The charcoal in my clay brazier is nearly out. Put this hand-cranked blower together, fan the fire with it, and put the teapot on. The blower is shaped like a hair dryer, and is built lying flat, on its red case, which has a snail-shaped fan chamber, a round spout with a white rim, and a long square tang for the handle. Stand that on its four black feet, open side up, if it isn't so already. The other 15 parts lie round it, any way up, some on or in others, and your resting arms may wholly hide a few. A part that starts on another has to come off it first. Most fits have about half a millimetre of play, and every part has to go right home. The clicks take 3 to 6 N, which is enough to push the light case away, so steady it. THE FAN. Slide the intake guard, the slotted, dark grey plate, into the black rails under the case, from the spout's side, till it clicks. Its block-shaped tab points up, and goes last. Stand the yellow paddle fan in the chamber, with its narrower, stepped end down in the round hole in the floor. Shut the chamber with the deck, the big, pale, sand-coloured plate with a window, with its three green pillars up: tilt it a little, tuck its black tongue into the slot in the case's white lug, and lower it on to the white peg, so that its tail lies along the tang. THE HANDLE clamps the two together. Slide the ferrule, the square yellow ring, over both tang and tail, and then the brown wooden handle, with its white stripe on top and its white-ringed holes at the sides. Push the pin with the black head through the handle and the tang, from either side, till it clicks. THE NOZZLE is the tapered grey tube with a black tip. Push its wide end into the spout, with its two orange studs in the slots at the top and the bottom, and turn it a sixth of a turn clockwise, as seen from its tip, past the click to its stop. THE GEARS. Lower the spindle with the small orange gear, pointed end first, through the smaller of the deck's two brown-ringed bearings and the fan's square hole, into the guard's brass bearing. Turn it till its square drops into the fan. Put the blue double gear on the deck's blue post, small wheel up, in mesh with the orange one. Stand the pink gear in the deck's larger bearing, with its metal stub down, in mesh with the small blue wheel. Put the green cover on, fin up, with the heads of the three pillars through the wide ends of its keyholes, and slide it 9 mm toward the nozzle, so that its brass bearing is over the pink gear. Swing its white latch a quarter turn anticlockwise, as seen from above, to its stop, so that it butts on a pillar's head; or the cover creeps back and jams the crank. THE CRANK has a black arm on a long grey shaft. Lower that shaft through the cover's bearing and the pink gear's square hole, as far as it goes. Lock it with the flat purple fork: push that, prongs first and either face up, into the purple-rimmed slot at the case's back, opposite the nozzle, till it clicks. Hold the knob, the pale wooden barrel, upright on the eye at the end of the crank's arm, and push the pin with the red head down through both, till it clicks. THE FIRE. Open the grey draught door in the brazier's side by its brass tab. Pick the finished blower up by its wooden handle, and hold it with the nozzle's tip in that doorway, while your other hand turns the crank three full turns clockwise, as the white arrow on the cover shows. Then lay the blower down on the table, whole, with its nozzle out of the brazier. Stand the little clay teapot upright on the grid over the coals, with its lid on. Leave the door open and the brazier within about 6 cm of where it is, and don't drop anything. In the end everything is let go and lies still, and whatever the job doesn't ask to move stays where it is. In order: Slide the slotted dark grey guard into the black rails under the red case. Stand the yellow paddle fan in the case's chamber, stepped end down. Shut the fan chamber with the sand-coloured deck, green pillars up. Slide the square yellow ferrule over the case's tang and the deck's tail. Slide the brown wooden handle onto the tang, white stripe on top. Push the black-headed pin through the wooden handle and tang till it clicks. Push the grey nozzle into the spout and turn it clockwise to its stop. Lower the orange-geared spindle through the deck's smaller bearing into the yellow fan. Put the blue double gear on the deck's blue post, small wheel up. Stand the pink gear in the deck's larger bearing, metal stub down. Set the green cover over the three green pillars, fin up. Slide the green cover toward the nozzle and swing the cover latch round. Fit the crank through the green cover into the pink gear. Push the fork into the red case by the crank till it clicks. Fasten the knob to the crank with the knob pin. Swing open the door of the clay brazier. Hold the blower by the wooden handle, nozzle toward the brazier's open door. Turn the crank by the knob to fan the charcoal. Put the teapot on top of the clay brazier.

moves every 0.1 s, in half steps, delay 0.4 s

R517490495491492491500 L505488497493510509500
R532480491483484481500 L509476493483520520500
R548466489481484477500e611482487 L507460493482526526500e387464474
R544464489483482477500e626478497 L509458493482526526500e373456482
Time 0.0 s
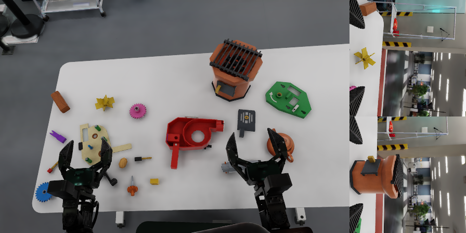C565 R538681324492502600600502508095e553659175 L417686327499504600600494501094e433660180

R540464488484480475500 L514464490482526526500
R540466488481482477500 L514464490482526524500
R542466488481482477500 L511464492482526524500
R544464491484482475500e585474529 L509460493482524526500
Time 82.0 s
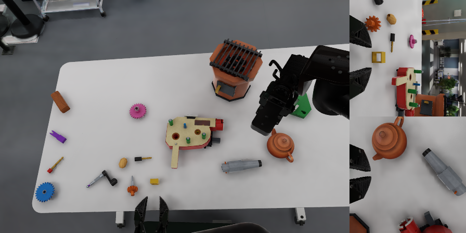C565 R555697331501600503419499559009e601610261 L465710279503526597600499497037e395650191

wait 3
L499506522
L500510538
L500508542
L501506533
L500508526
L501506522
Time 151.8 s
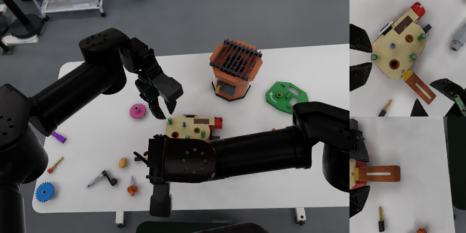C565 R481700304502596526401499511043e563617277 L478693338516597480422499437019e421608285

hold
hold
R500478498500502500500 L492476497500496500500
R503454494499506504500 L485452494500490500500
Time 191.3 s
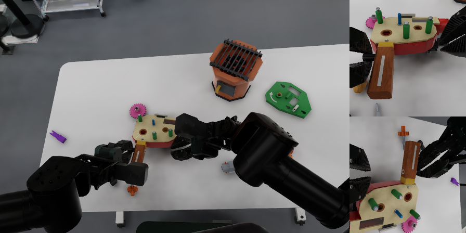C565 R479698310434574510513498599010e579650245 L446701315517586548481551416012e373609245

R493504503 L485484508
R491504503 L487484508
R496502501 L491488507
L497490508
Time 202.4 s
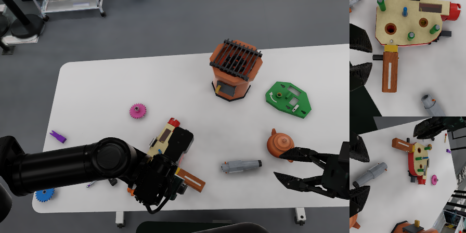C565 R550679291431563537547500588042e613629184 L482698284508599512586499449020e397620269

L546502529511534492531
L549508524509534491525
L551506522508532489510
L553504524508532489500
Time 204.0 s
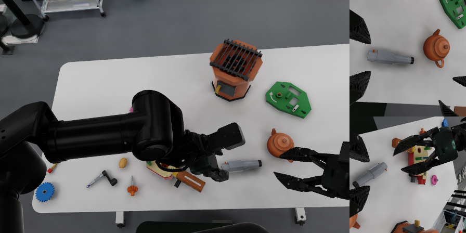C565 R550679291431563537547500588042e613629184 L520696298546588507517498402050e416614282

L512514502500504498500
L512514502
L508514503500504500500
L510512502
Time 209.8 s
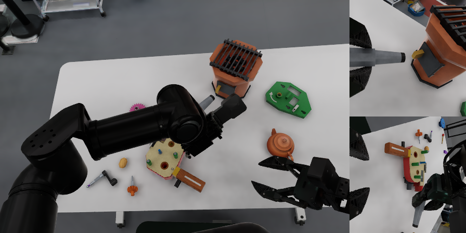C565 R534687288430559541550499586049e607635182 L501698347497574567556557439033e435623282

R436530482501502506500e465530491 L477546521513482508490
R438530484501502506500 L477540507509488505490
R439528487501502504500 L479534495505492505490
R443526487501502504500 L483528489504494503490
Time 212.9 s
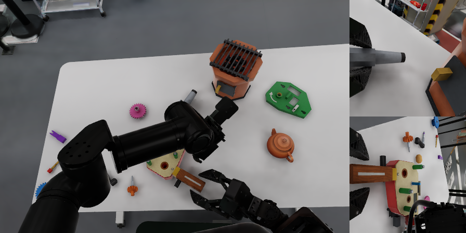C565 R495708288427550546554501584049e586655186 L491711356476562575560570462033e444632278

R493502503
hold
R500500500502500500460
R500500500502500500460
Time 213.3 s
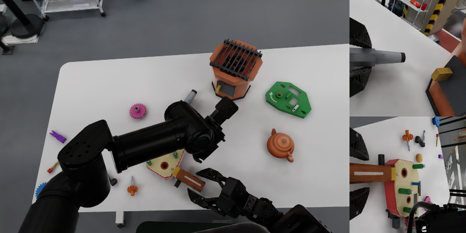C565 R493709289427550546554501584049e584656187 L491711356476562575560570462033e444632278

R500502498500500500460
R502502498500500500469
R500502498500500500469
R500502500500500500469
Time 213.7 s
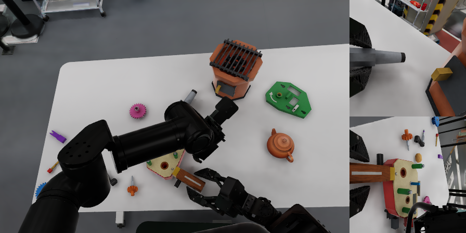C565 R492709290427550547554500584037e584657188 L491711356476562575560570462033e444632278

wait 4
L500498500500498502490
L498496500
L503496496
L502496498
L499498494
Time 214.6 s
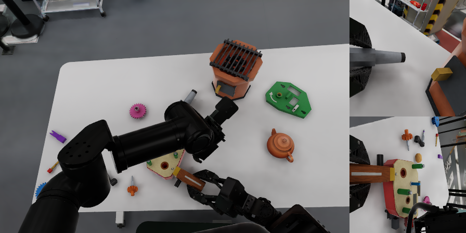C565 R492709290427549547554500584032e584657188 L491711356476561575560570462033e444632278

L496498489
L495500491
L496504489
L494502485
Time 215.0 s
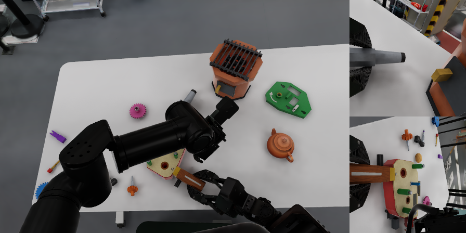C565 R492709290427549547554500584032e584657188 L491711355475561575560571462033e444632278

L496502487
L498502488
L494502487
L496502489
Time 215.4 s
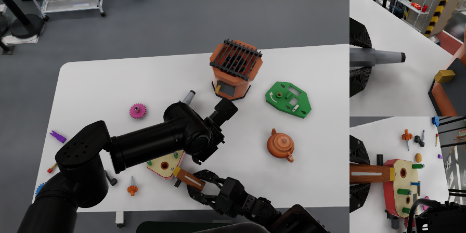C565 R492709290427549547554500584032e584657188 L489710354475561575560571463033e442632278

L496502489
L494502487
L496502487
L496502489
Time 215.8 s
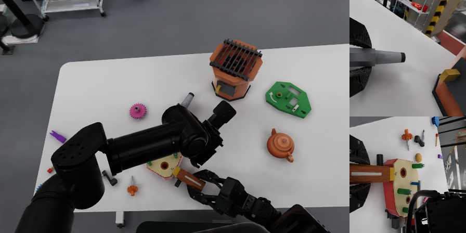C565 R492709290427549547554500584032e584657188 L488711352475561575560571462033e440633277

L494504487
L496504489
L499504494
L499502496
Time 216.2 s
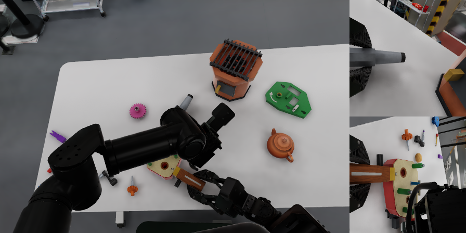C565 R492709290427549547554500584032e584657188 L487711350475561575560571462033e438633277

L499502496
L501504496
L501504496
L501502496
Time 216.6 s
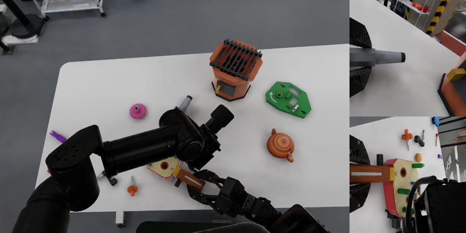C565 R492709290427549547554500584032e584657188 L487711349475561575560571462033e437634277

L501502496
L500502498
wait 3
L502502498490500488490
L504500499482500475490
L504498501479500466490
L504498501479500466490
L504498501479500466490
L504496501479500466490
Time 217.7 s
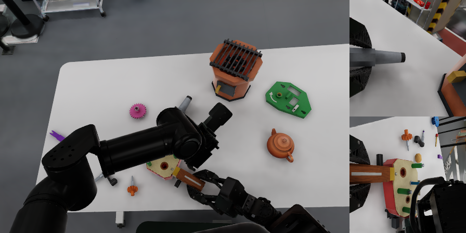C565 R492709290427549547554500584032e584657188 L486711349480568571565563458033e433632277

L504496501481500467490
L502496500481500467490
L502498500481500467490
L502498500479500468490
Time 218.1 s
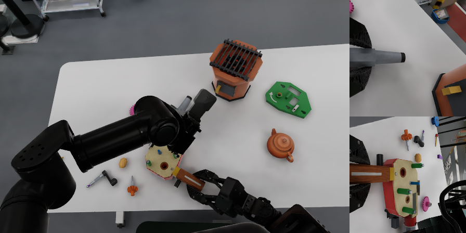C565 R492709290427549547554500584032e584657188 L487711349497581559578539450033e422629277

L502498500479500468490
L498498502481500469490
L498500502481498469490
L498500502479498468490
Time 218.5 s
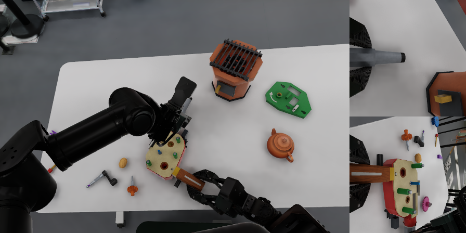C565 R492709290427549547554500584032e584657188 L488711349518587547584512446033e414626276

L498500502479500468490
L496500501481500469490
L496500501489498482490
L498500502
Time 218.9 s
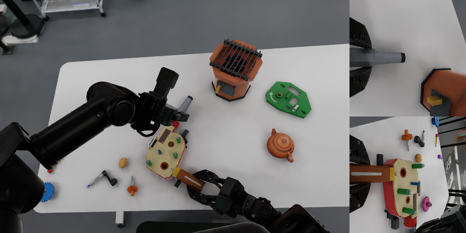C565 R492709289427549547554500584032e584657188 L488711349538586534583484447033e409624275

hold
hold
hold
L502500502505502507490
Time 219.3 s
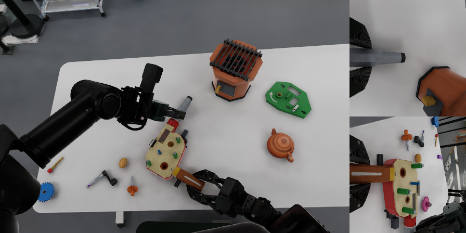C565 R492709290427549547554500584032e584657188 L488711349550583526580468449033e408624274

L501500504508502513490
R502500500500500500514 L502498502507502509514
R502500500500500500508 L502498502504502503508
R500498500500500500507 L497500504502500500506
R498494502 L497500506
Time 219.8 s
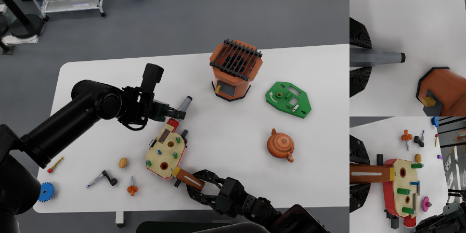C565 R492709290427549547554500584032e584657188 L488711349546584528581472449033e408624274

R498494502 L495500505
R500494502 L495498505
R500496500 L495498505
R509492493 L492488499
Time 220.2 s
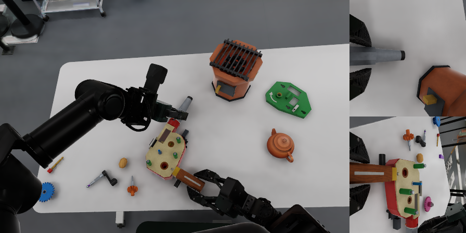C565 R493710289427550546554501584038e584657188 L488711348546584528581473448040e409624275

R518486487 L487476494
R513490492 L490478496
R521480485 L489464494
R534466477 L482448487
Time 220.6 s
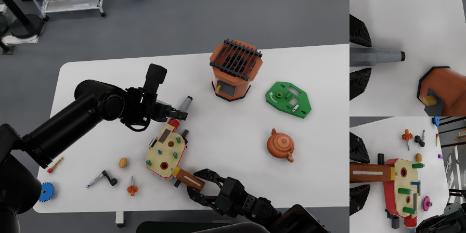C565 R493709289427550547554500584038e584656187 L488711348546584529581474448040e408624274

R527476482 L486458496
R509492493 L498480502
L504496499
hold
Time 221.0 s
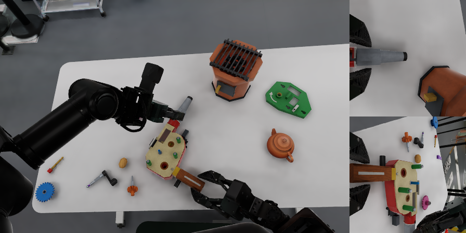C565 R497706287427549547554500584038e587654185 L485706346545584528581474448040e405622273

hold
hold
hold
hold
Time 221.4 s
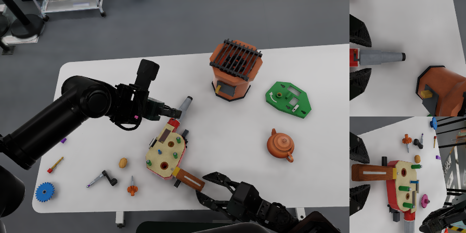C565 R499704285427550547554500584038e589652183 L484702346546584529581474448040e400620271

hold
L491468491502496500500
L483438481506492501500
L474424456514484498500
L473430429521476495500
L475460411519480495489
L481482412515484496489
L480492420513484496492
L488498448507490497500
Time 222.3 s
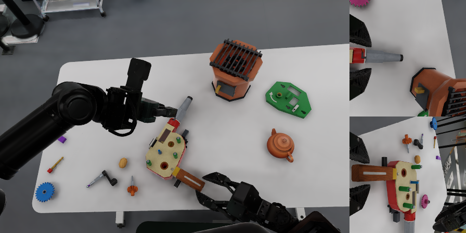C565 R499704285427550547554500584038e589652183 L478688340541581543588478457040e390619263

L486500445507490497500
L479496442512484498500
L476502419512484498500
L491508440506492499500
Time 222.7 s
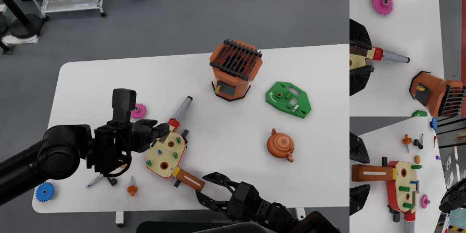C565 R499704285427550547554500584038e589652183 L474685326538575554591480465030e378619248

L489510440504490499500
L479500438512484498500
L477508413511484496500
L487512437503490496500
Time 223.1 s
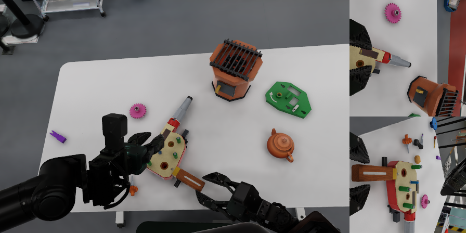C565 R499704285427550547554500584038e589652183 L470684315532570564594481472030e373617239

L487516439502490498500
L479504438510484498500
L477516413509482495500
L485516439503490496500
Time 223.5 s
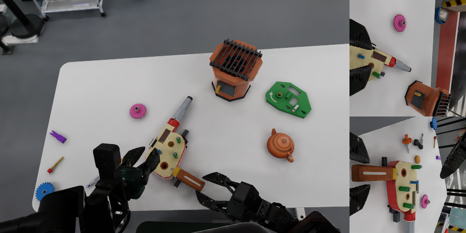C565 R499704285427550547554500584038e589652183 L466684305526563573596482481030e371617231

L487522439502490498500
L479510440510484498500
L476526417509482497500
L483524443504490499500
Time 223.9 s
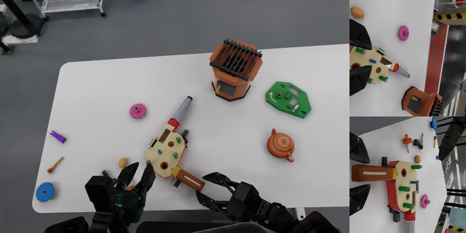C565 R499704285427550547554500584038e589652183 L462684294519557580598481490030e370620225

L486532445502490498500
L478526444510484498500
L477540426510482498500
L486532449504490499500
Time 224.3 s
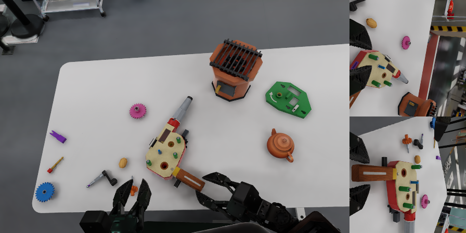C565 R499704285427550547554500584038e589652183 L458686284511549586598481498030e372626220

L490544460504490499500
L487548468512484498500
L488560462510484500500e544554440
L490546472508488499500e534534436
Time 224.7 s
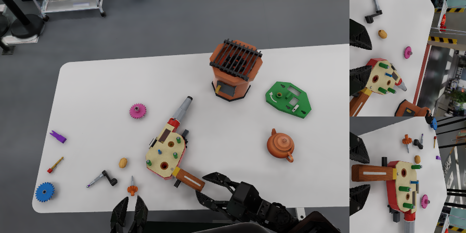C565 R499704285427550547554500584038e589652183 L454690274503542591597479507030e376634214

L486538488504490501500
L490532502504494501500
L493526509506496501500
L495520507504496501500e520512463
